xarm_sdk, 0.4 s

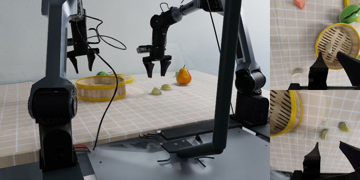R 376 -159 90, 5 1 -100, 19 -98 0, 67. L 457 144 121, 23 -10 -97, 3 -99 11, 49. Camera -547 330 293, 89 -37 -25, -39 -92 0
right.set_servo_cartesian([375.7, -159.4, 89.6, -180.0, -3.2, 11.1])
right.set_gripper_position(571)
left.set_servo_cartesian([457.4, 143.8, 120.8, 173.7, -13.0, 3.1])
left.set_gripper_position(418)

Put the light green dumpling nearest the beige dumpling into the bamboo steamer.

right.set_servo_cartesian([378.2, -157.0, 81.4, -179.9, -2.3, 10.4])
right.set_gripper_position(549)
left.set_servo_cartesian([461.6, 181.5, 98.1, 175.6, -13.9, 3.6])
left.set_gripper_position(428)
